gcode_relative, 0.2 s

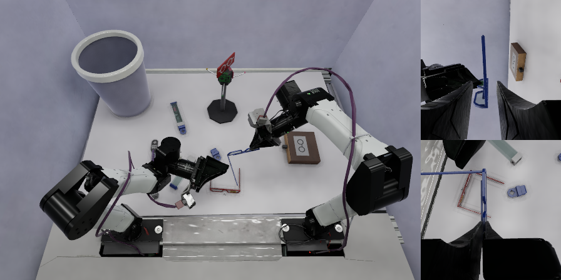R 231 -97 193, -22 80 -55, 97 26 0, 3. L 158 -3 169, -30 -95 -10, 5 9 -99, 30. Camera -112 42 851, 49 0 -87, -1 -100 0

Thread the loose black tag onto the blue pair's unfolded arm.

T1 G91 G1 X0.0 Y0.0 Z0.0 A0.0 B-0.2 C0.1 S0.0
T2 G91 G1 X3.1 Y7.3 Z1.5 A0.0 B-0.1 C0.2 S30.0
